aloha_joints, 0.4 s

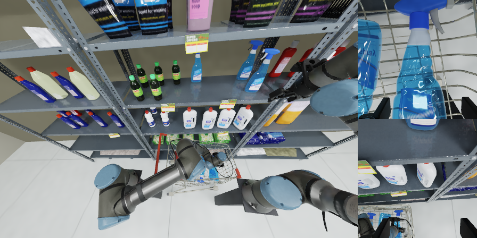R joints -74 -55 -112 -79 84 14, 373 -463 114, 43 -1 -90, 1 -100 1, 87. L joints -149 -180 -58 -33 90 -57, 269 -292 -719, 1 -1 -100, -3 -100 1, 88. Camera -81 -12 479, 65 11 -75, 9 -99 -7
[-2.593, -3.138, -1.014, -0.576, 1.567, -0.991, 1.00, -1.287, -0.966, -1.951, -1.384, 1.463, 0.247, 0.99]

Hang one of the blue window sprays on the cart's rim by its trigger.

[-2.589, -3.175, -0.983, -0.580, 1.565, -0.973, 1.00, -1.279, -0.965, -1.950, -1.391, 1.451, -0.104, 0.58]
